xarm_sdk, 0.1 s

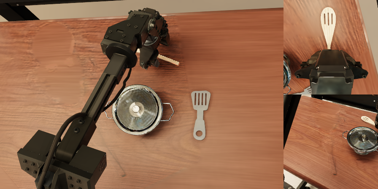R 408 -129 24, 4 -1 -100, 91 -42 4, 39. Camera 150 -249 724, 23 20 -95, 3 -98 -20
arm.set_servo_cartesian([408.4, -128.6, 24.3, 178.0, -0.4, 65.4])
arm.set_gripper_position(636)

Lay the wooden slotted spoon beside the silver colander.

arm.set_servo_cartesian([406.3, -128.7, 10.8, 178.8, -0.3, 65.9])
arm.set_gripper_position(646)
